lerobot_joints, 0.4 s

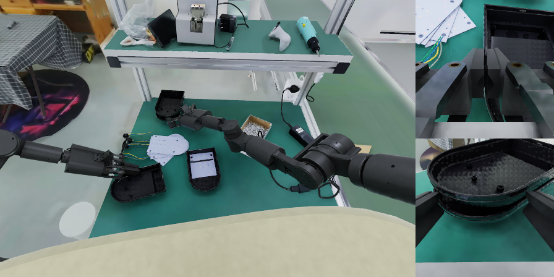R joints -44 105 64 -19 90 13 -87, 778 43 43, 71 56 -43, 62 -78 1, 78. L joints -111 -71 113 -96 -68 81 50, 510 200 48, 6 -76 -65, -98 -17 11, 2. Torso joints 161. Base. Head -8 51. Camera 117 -8 668, 62 -9 -78, -15 -99 0
{"right_j1.pos": -43.9, "right_j2.pos": 104.5, "right_j3.pos": 64.3, "right_j4.pos": -18.7, "right_j5.pos": 89.8, "right_j6.pos": 13.1, "right_j7.pos": -86.9, "right_grip.pos": 100, "left_j1.pos": -110.8, "left_j2.pos": -70.7, "left_j3.pos": 112.9, "left_j4.pos": -95.9, "left_j5.pos": -68.5, "left_j6.pos": 80.9, "left_j7.pos": 49.7, "left_grip.pos": 3, "t1.pos": 160.7, "forward.pos": 0.0, "left.pos": 0.0, "turn_left.pos": 0.0, "pan.pos": -8.1, "tilt.pos": 50.9}

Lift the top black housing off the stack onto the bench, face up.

{"right_j1.pos": -43.9, "right_j2.pos": 104.5, "right_j3.pos": 64.3, "right_j4.pos": -18.7, "right_j5.pos": 89.8, "right_j6.pos": 13.1, "right_j7.pos": -86.9, "right_grip.pos": 100, "left_j1.pos": -110.5, "left_j2.pos": -70.9, "left_j3.pos": 112.9, "left_j4.pos": -95.3, "left_j5.pos": -68.3, "left_j6.pos": 80.4, "left_j7.pos": 50.5, "left_grip.pos": 0, "t1.pos": 160.7, "forward.pos": 0.0, "left.pos": 0.0, "turn_left.pos": 0.0, "pan.pos": -7.9, "tilt.pos": 50.8}
